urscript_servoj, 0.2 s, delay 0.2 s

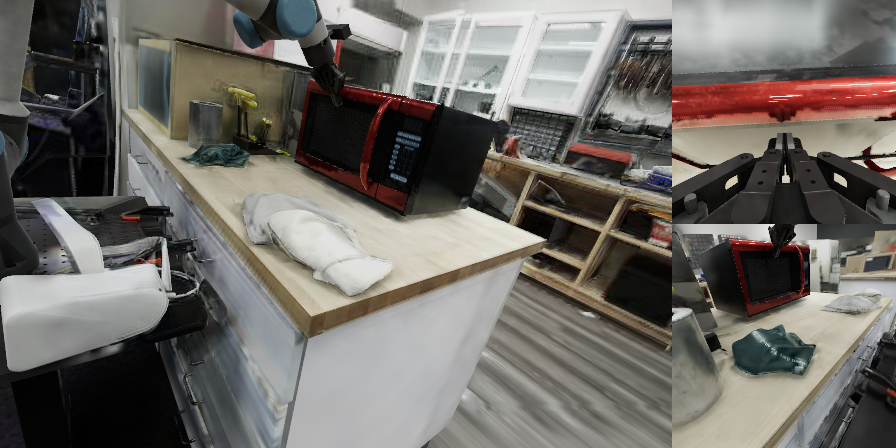R joints -184 -77 92 -145 -87 -4, 717 95 253, 64 1 -77, 2 -100 1, 1. Camera 130 -659 267, 62 69 -37, 78 -60 19
servoj([-3.2166, -1.3402, 1.6111, -2.5321, -1.5142, -0.0779])
rq_move(252)

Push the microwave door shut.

servoj([-3.2285, -1.4770, 1.6241, -2.4090, -1.5067, -0.0870])
rq_move(132)
